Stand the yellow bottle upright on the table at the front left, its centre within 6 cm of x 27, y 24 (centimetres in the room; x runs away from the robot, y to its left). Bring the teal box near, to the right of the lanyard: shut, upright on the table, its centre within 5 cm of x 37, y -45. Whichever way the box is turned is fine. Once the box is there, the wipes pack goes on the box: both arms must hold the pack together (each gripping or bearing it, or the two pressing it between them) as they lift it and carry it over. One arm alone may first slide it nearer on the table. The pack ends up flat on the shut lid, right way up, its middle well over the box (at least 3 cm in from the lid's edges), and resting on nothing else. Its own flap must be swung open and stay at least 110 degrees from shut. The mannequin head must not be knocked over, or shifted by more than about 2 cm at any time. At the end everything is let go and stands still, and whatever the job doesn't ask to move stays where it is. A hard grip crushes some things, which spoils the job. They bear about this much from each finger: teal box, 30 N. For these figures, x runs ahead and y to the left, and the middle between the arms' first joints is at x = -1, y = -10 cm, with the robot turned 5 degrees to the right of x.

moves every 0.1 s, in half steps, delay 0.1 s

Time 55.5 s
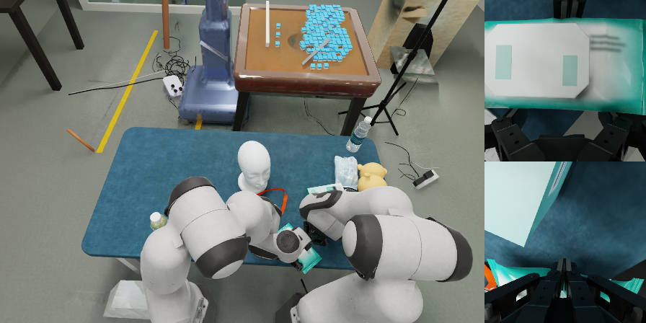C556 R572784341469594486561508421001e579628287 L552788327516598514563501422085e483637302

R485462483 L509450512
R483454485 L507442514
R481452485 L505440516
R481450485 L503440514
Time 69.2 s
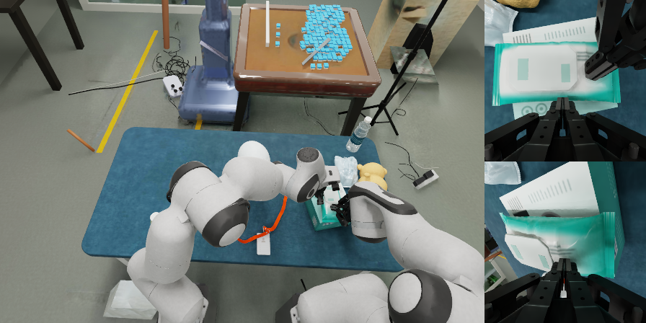C556 R597756367465578552480548414001e592631257 L586757378535594500501500400001e483642317

R498532494490496494499 L521512511500498492499
R498532494490496494499 L517512511499498480499
R498532494490496494499 L517512511498498468499
R498532492490496494499e484488547 L512512507500500460499
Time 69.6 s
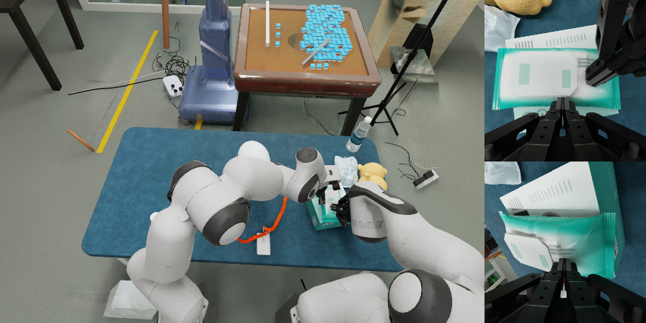C556 R597756368465578552480548414001e592631257 L588757378541591500501500400001e482642319

R496532492490496494499e482488547 L512510507502500458499
R496532490490496494499 L514506505502500458499
R496532490490496494499 L516504505500500458499
R498532490490496496499 L518502505500502456499
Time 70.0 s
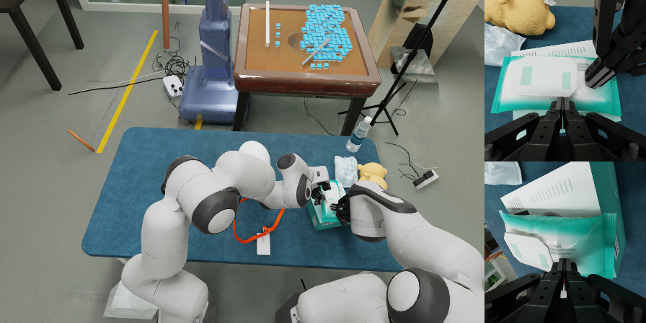C556 R597756368465578552480548415001e592631258 L588757378559581501502500400001e476644325

R498532490490496496499 L520500509500502454499
R498532490490494494499 L525498511498500458499
R498532490490494494499 L531496515496500462499
R498532490490494494499 L537492514492500468499
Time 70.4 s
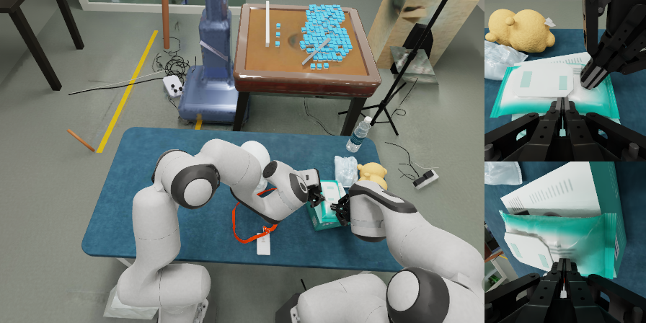C556 R597756368465578552480548415001e592631258 L587755378573569503501503400001e464650340

R498532490488496497499 L541490512493500474499
R498532490488496497499e478488547 L545484512493498480499
R498532490488496497499 L547478512495498486499
R498532490488496497499 L549474514494500490499
